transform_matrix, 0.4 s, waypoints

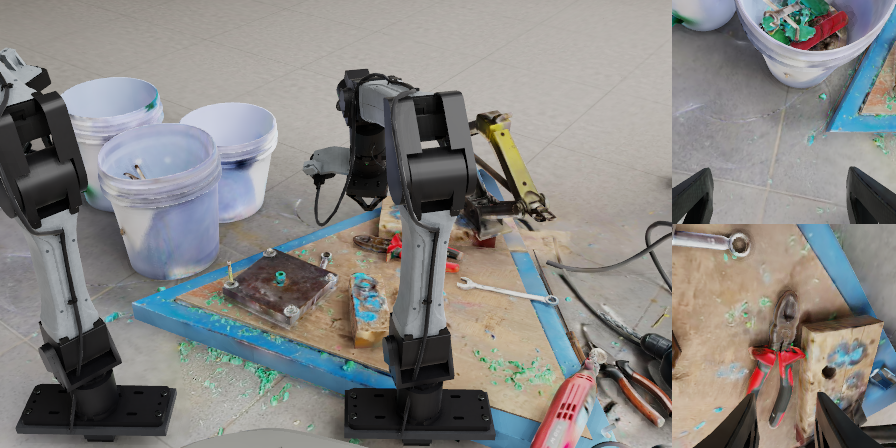R 355 -162 146, 36 -3 -93, 93 -8 36, 32. L 261 359 292, 50 -24 -83, -42 -91 1, 73. Camera -747 -125 835, 83 1 -56, 2 -100 0
right matrix: 0.086 0.928 0.362 0.355 0.996 -0.079 -0.033 -0.162 -0.002 0.364 -0.931 0.146; gripper: 0.032
left matrix: 0.758 -0.423 0.496 0.261 -0.346 -0.906 -0.244 0.359 0.552 0.014 -0.833 0.292; gripper: 0.073

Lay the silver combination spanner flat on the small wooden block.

right matrix: 0.170 0.981 0.089 0.313 0.944 -0.137 -0.300 -0.281 -0.283 0.135 -0.950 0.100; gripper: 0.033
left matrix: 0.757 -0.424 0.497 0.261 -0.347 -0.905 -0.245 0.359 0.554 0.014 -0.833 0.292; gripper: 0.074
